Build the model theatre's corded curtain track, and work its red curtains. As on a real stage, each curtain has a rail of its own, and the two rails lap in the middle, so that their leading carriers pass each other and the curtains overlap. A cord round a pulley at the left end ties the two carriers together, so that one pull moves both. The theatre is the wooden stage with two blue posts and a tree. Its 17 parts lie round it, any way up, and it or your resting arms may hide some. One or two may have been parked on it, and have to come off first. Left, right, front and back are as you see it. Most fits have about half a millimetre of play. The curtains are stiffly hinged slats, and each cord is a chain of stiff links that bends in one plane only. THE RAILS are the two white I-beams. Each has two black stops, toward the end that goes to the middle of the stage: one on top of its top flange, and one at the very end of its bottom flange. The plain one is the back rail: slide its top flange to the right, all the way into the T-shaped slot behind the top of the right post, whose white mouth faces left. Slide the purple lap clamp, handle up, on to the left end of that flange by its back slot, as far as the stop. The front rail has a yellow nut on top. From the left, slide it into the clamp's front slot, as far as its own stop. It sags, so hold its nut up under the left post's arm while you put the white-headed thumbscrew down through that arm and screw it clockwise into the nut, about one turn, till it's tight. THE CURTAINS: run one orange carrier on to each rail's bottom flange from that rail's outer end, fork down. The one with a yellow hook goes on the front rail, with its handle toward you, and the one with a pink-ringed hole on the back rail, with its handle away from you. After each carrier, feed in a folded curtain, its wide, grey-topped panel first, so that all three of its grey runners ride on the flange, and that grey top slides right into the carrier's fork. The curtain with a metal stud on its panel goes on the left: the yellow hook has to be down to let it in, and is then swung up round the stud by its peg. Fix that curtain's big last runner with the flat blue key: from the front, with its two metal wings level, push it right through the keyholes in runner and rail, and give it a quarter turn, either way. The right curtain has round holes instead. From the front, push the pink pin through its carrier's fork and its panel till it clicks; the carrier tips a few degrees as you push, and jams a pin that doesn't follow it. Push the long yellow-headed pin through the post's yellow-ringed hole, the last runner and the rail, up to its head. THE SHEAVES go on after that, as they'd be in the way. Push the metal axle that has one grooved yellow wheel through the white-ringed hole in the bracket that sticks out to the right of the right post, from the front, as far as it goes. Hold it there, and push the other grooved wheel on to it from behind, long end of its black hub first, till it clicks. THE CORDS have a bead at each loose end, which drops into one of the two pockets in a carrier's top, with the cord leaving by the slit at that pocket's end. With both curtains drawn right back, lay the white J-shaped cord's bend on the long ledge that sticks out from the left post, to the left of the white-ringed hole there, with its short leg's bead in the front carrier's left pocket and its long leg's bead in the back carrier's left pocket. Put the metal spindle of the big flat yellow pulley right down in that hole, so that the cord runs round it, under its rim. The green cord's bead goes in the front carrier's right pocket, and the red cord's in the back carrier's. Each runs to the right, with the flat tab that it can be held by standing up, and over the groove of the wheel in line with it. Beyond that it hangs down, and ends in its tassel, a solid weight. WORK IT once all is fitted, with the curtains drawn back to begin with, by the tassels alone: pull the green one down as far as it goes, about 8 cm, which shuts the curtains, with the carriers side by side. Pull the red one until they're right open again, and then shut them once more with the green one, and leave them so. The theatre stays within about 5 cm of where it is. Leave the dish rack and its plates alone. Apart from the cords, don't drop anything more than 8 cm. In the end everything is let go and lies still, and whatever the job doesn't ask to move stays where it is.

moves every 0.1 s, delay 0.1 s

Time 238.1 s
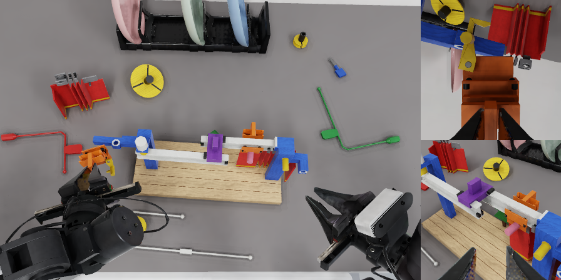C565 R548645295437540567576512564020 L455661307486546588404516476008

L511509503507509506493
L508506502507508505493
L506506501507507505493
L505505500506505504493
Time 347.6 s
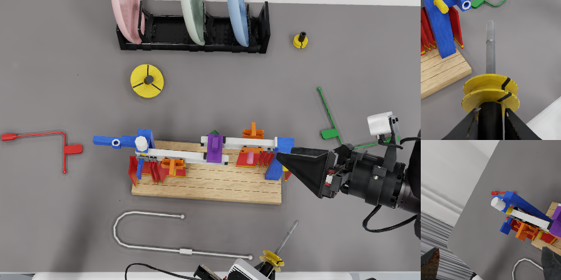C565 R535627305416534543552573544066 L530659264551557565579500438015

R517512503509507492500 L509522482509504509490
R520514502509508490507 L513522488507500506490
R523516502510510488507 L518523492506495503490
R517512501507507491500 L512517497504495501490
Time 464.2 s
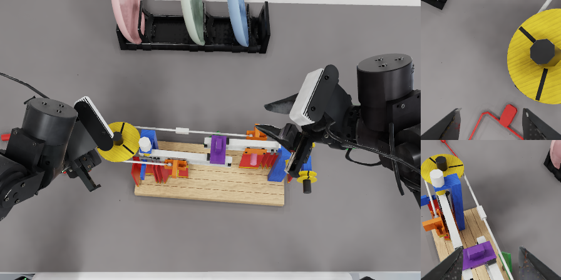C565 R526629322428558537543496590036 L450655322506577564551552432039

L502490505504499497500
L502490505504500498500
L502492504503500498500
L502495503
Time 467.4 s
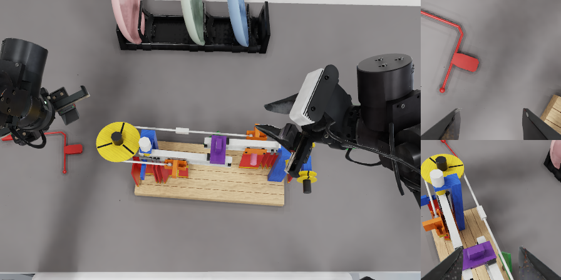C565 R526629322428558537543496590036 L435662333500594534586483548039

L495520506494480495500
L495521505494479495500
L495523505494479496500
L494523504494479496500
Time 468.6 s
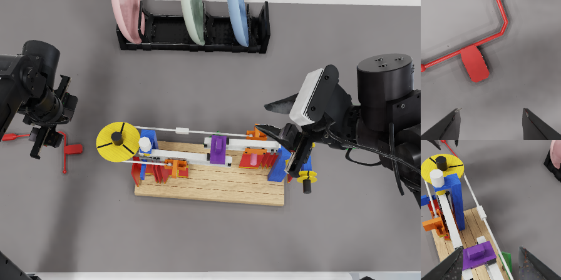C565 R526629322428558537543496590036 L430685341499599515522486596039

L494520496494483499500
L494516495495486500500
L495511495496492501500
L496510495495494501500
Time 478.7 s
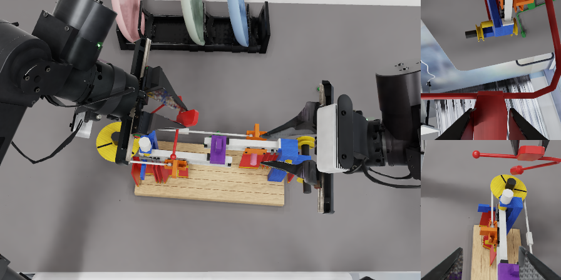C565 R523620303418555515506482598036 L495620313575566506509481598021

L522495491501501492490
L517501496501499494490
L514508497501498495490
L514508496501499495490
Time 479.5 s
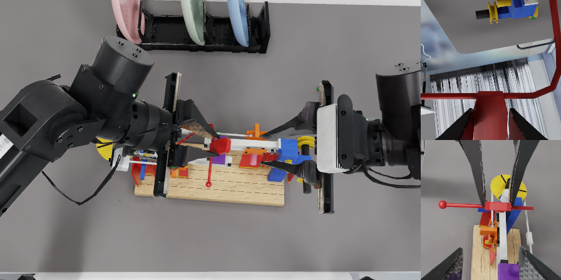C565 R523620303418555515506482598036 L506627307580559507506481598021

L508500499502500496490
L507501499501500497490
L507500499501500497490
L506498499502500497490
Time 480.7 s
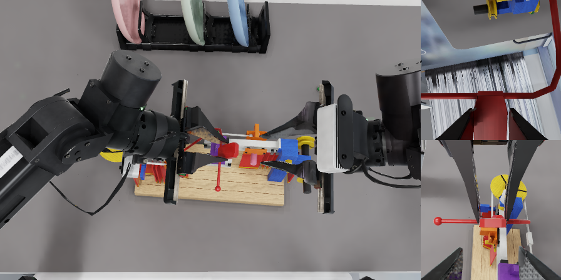C565 R523620303418555515506482598036 L509629306582556508504480598021

hold
hold
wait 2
R492505502500501499500
R486509502
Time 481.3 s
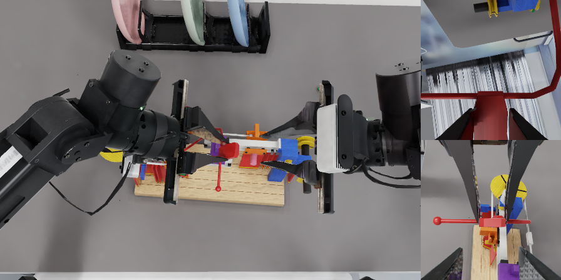C565 R523620303418555514505482598036 L509628306583556508504480598021

R486511506500503498500
R491508506500504498500
R493507506500503499500
R493507505
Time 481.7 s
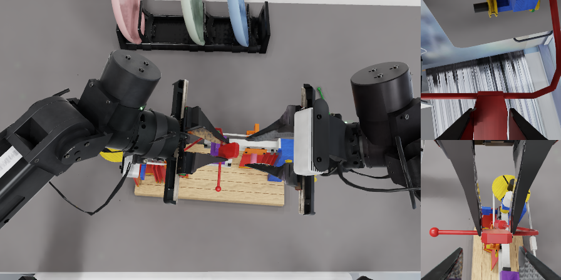C565 R518623304419556515506482598036 L509628306583556508504480598021

R493506505
R495505504
R496505504
R495506504
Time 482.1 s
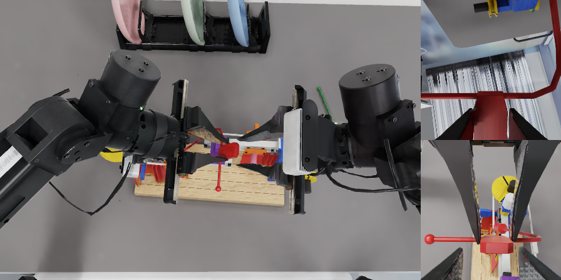C565 R516625304419556515506482598036 L509628306583556508504480598021

R494506505
R495505505
R497503504
R499502503
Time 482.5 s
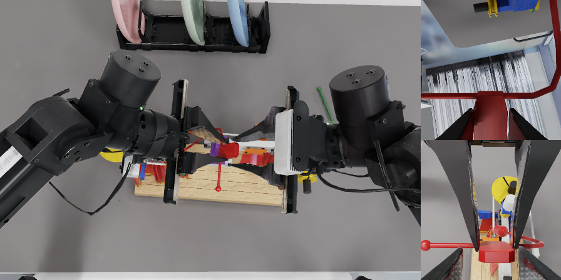C565 R514626305419557515506482598036 L509628306583556508504480598021

R500503503
R501503503
R501502502
hold
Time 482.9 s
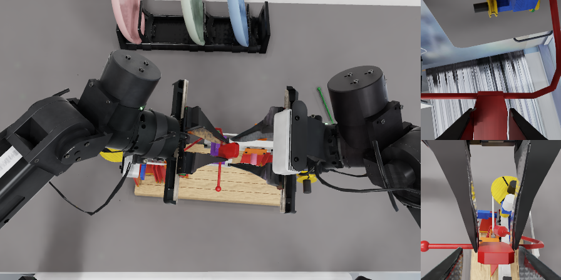C565 R513626305419557515506482598036 L509628306583556508504480598021

hold
R500501501501501499464
R500500501501501499464
R500500500500500500478
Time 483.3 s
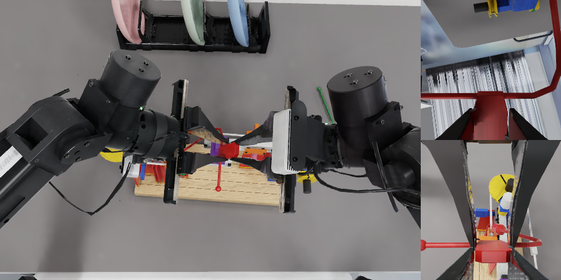C565 R514626305420557517507482598022 L509628306583556508504479598021

R500500500500500500480
R500500500500500500480
R500500500500500500480
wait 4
L500500501500499500514
L500500500500500500512
L500500500500500500510
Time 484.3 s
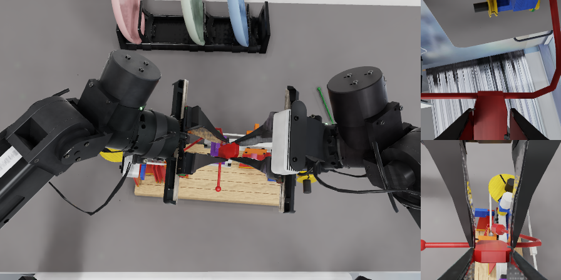C565 R514626305420557517507482598021 L509628306583555508504479598026

hold
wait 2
L493497499
L487492499
L478485497
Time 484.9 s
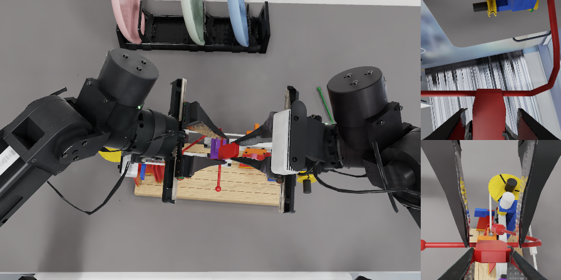C565 R514626305420557517507482598021 L508627306583556509504480598032

L473482495
L482489495
L493498496
L499502498
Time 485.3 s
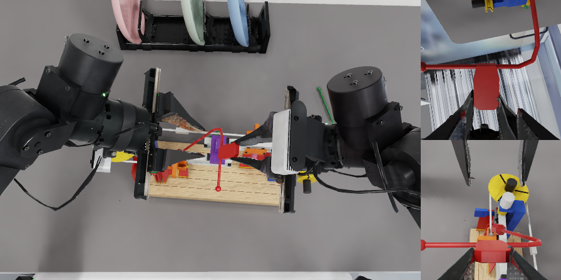C565 R514626305420557517507482598021 L500621305583555509503479598032

hold
hold
hold
hold
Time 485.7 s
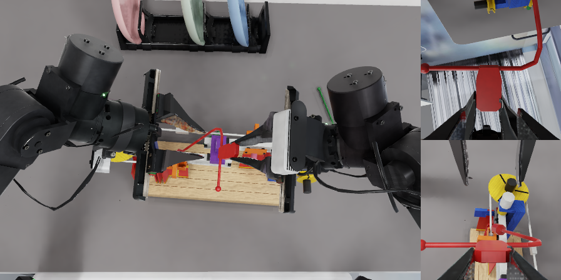C565 R514626305420557517507482598021 L500622305583555508504479598032

R501498511498506498490
R502497523495512496490
R503495530494517495490
R505496531494519495490
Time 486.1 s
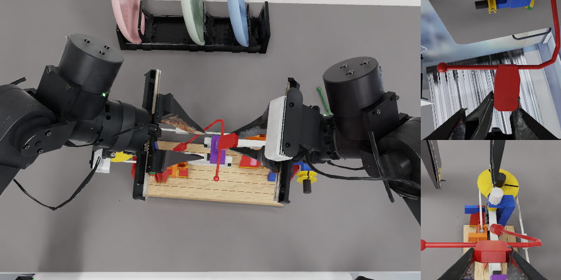C565 R513626311423561521515485598021 L500622305583555508504480598032

R508496529494520496490
R509497529494520496490
R510501527494519496490
R511503526493519497490
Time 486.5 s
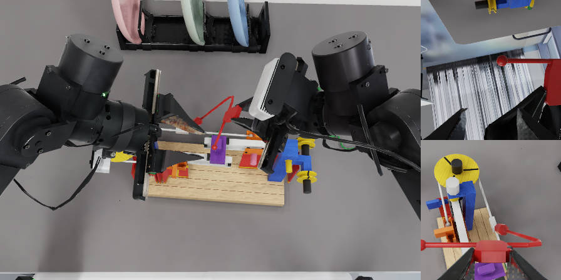C565 R516626322434567533537491592021 L500622305583555508504480598032

R513506524492520497490
R514508522492520497490
R516511519492519497490
R516513517492519497490
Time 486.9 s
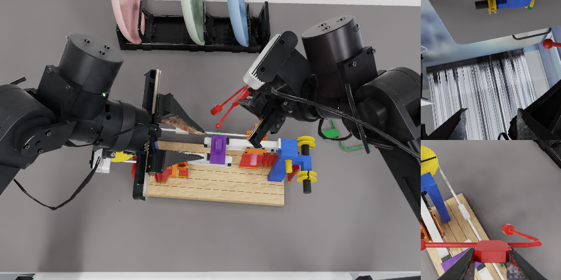C565 R520629330446574540558498582021 L500622305583555508504480598032

R517515515491519497490
R519516514491519497490
R519515512492518498490
R518514510493517498490
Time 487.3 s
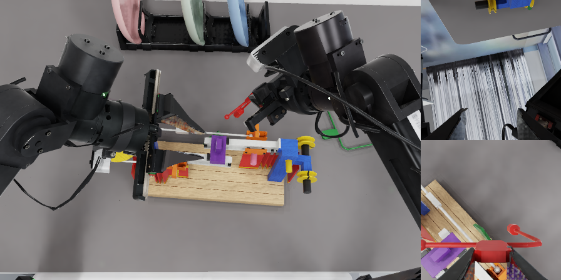C565 R527636336459581542575504566021 L500622305583555508504480598032

R516512509494515498490
R516513508494514497490
R516513507494514497490
R516512507495514497490
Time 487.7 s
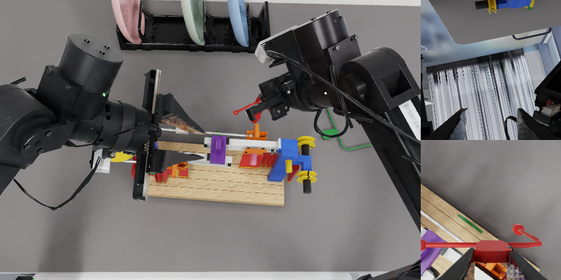C565 R532641338468585541586508551021 L500622305583555508504480598032

R519512507495516497490
R521514507494518496490
R524517506494520495490
R525517506494520495490
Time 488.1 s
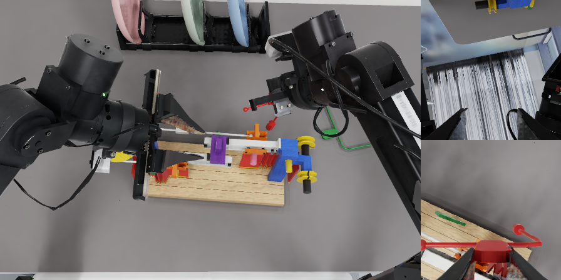C565 R539646340479589539594508533021 L500622305583555508504480598032

R527517503495520495490
R528518500495521495490
R525516496496518495490
R522513495497515496490
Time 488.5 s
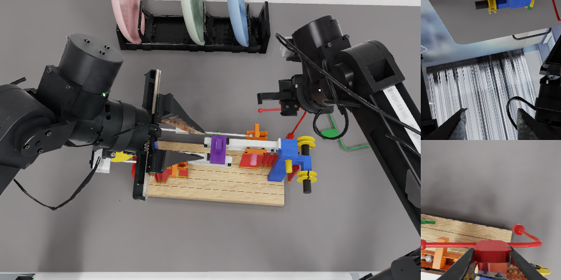C565 R548653341492593536600505509021 L500622305583555508504480598032

R516510491499509497490
R513508488501506498490
R511505489502503498490
R509504492502503498490
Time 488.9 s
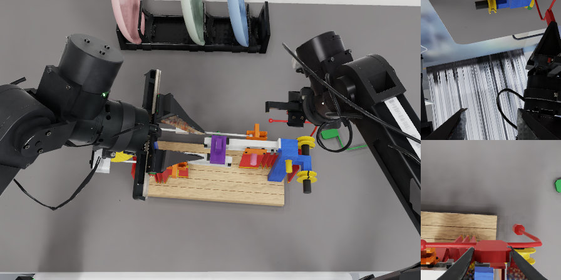C565 R553657336498594534600503498021 L500622305583555508504480598032

R508504494502502498490
R506502497501502498490
R506501498
R506502497
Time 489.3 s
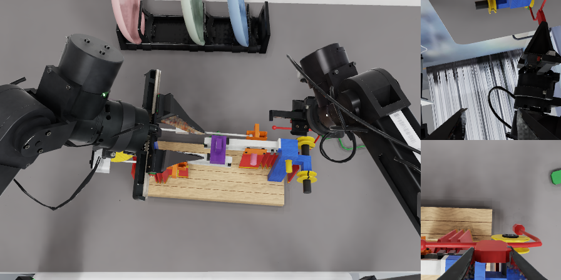C565 R554659333498594535600503497021 L500622305583555508504480598032

R507502496501502498490
R507502496502502498490
R506502497502502498490
R505500499
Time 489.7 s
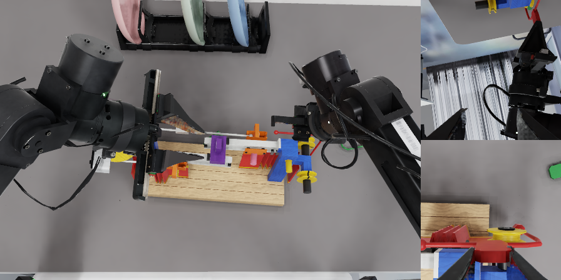C565 R555660331499594535600503496021 L500622305583555508504480598032

R504499501
R504499502
R504499502
R504499501
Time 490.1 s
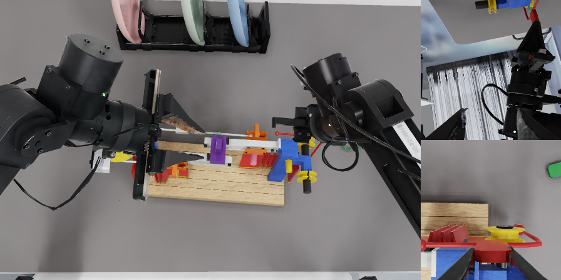C565 R556661331499594535600503495021 L500622305583555508504480598032

R503499501
hold
hold
hold
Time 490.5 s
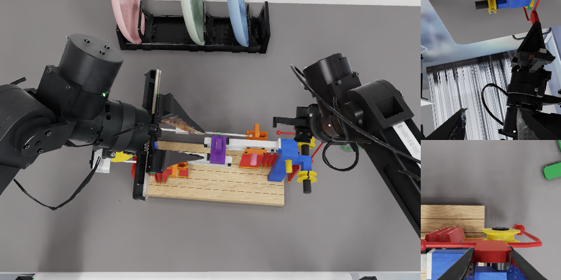C565 R557660331501593536600501494021 L500622305583555508504480598032

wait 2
L502503502507504501500
L503506503515507502500
L504508504519509503506
L504507505521509502506
L504506506521509502507
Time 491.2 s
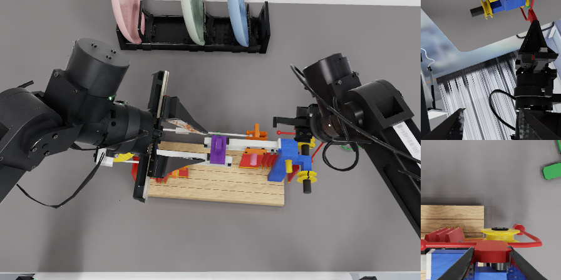C565 R557660331501593536600501494021 L501624305582556509514465593035

L504506506522509502500
L504506506522509503506
L504505506522509503500
L504505506522509503505
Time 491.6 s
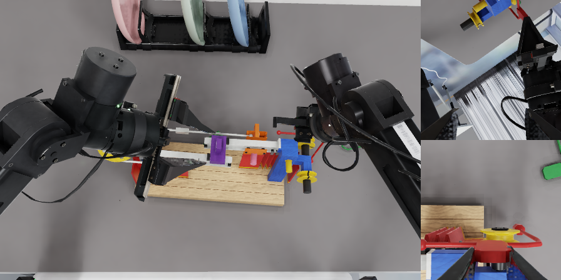C565 R557660331501593536600501494021 L503627306582556513526444579043

L504505505522509503500
L504505505522509503505
L503505506522508503500
L503505506522508503506
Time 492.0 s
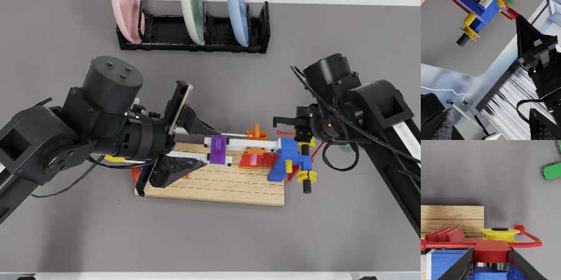C565 R557660331501593536600501494021 L504630307582556516537429559049

L504504505522509503500
L504504505522509504506
L504504505522509504500
L503504506522508504505
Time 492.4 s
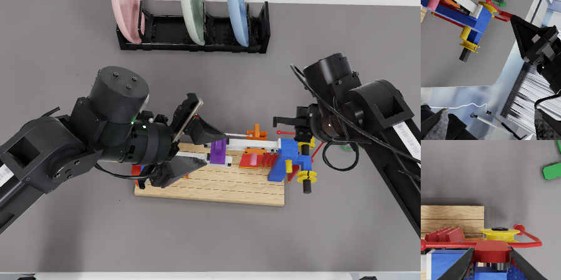C565 R557660331501593536600501494021 L506632307581555519547419536056

L503504505522508504500
L503503505522508504505
L503503505522509504500
L503503505522509504506
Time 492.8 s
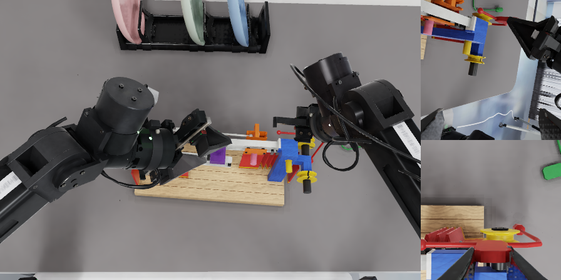C565 R557660331501593536600501494021 L507635308581554523554416510061

L503503505522508504500
L503503504522508505505
L503502505523508505500
L503502505523508505506
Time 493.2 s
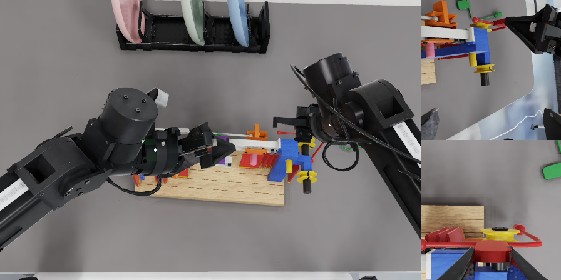C565 R557660331501593536600501494021 L508638308580554527559421483068

L502502505522508505500
L502502504522508505506
L502502503522508505500
L503502503522508505505
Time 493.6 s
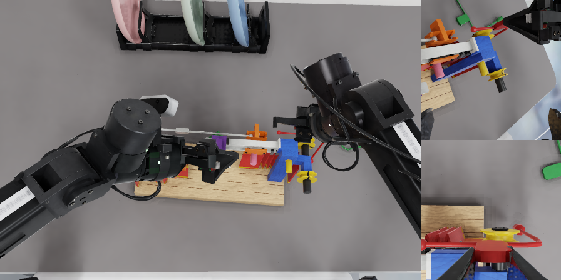C565 R557660331501593536600501494021 L509641308580552530560432458075

L502501504522507505500
L502501504522507506505
L502501503522507506500
L502501503522507506506
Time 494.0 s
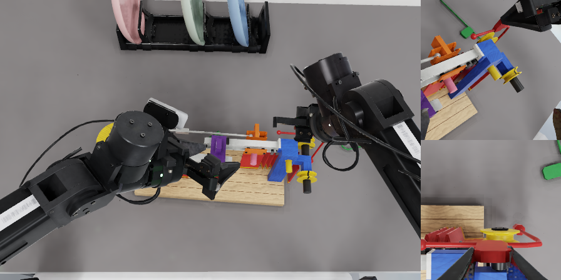C565 R557660331501593536600501494021 L509644308579551534559450437081

L501501503522507506500
L501498503515504503500
L501496503507502501500
L501495502503500499500
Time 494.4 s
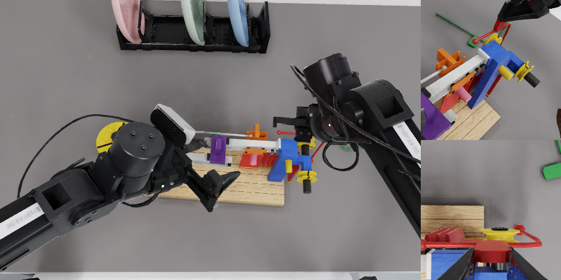C565 R557660331501593536600501494021 L510646308579549538556468424085

L500495502
L500496502
L501496502
L501497501
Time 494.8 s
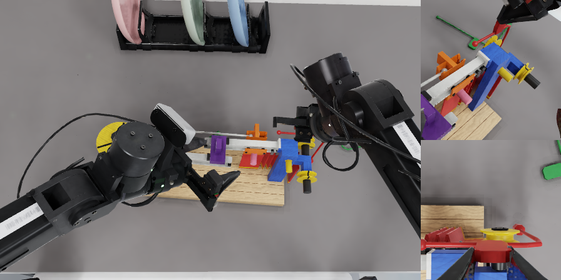C565 R557660331501593536600501494021 L510645308579548538556469423085

hold
hold
hold
R495501500499500501490
R491503501499500502490
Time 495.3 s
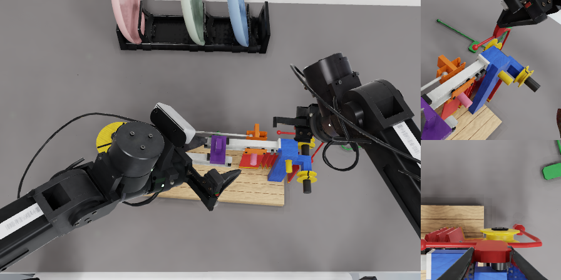C565 R557660331501593536600501494021 L510645308579547539556469423085

R489503500
R488502500
R491501501
R493501502
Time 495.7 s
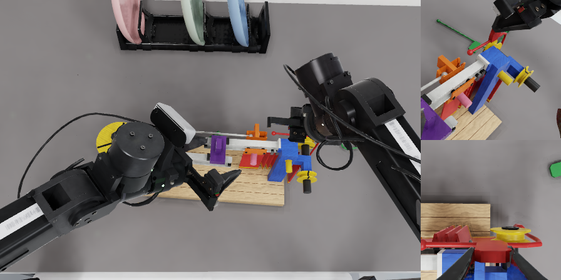C565 R554661331500594535600502494021 L510645308579547539556469423085

R492501502
R493501501
R493501501
R492501501
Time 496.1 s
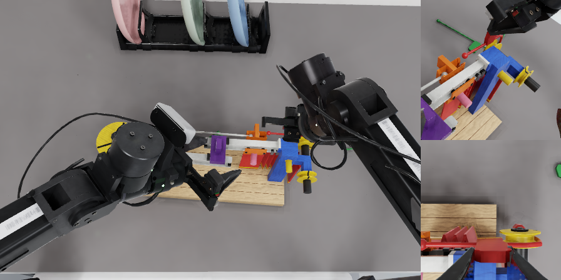C565 R552662332500594535600502494021 L510645308579547539556469423085

R492501501
R495500501
R497500501
R498500501
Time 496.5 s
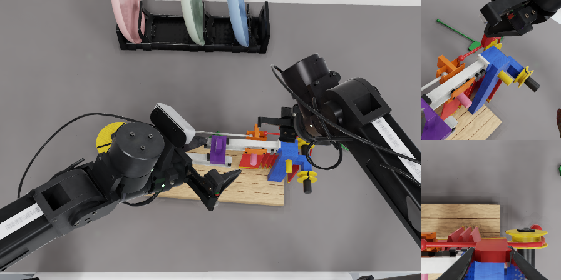C565 R550662332500594535600502494021 L510645308579547539556469423085

R498500501
R498500501
R498500500
hold
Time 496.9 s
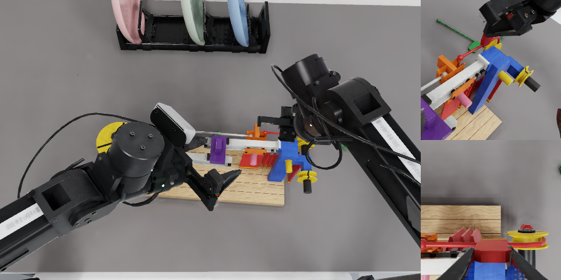C565 R550662332500594535600502494021 L510645308579547539556469423085

hold
hold
hold
hold
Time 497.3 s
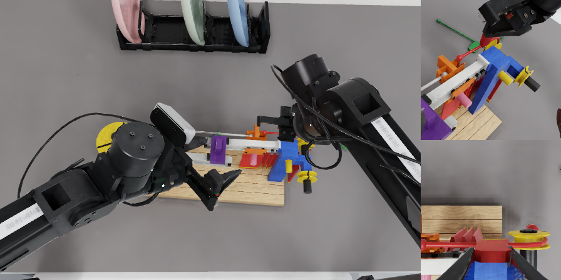C565 R550662332500594535600503494021 L510645308579547539556469423085

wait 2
R498500499
R496501499
R497503499
R499505500
R501506500
